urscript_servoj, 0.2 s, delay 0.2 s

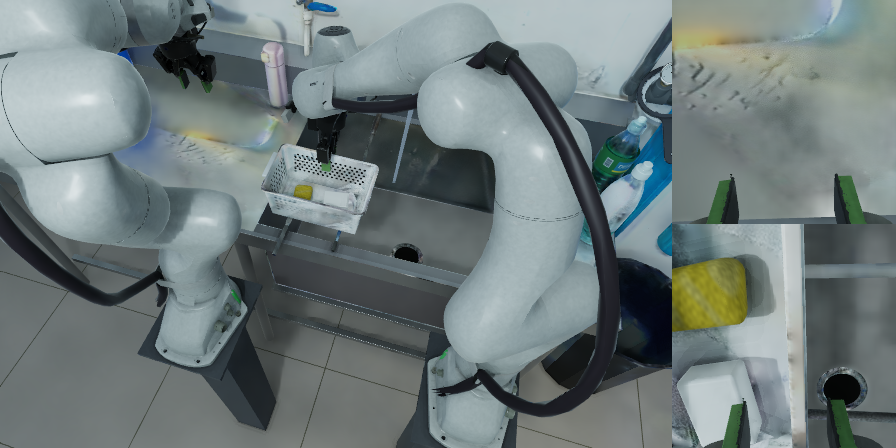R joints 35 24 11 -109 1 129 -45, 412 139 462, -12 2 -99, 99 1 -12, 44. L joints 13 -30 9 -148 1 129 22, 399 459 641, 20 0 -98, 0 -100 0, 54. Camera -363 -107 1313, 56 16 -81, 28 -96 0
servoj([0.6171, 0.4197, 0.1867, -1.9099, 0.0145, 2.2428, -0.7828]) # right
rq_move(126) # right
servoj([0.2321, -0.5305, 0.1648, -2.5873, 0.0164, 2.2432, 0.3869]) # left
rq_move(98) # left

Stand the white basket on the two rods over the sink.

servoj([0.6113, 0.3534, 0.1875, -1.8679, 0.0235, 2.1377, -0.7834]) # right
rq_move(127) # right
rq_move(97) # left
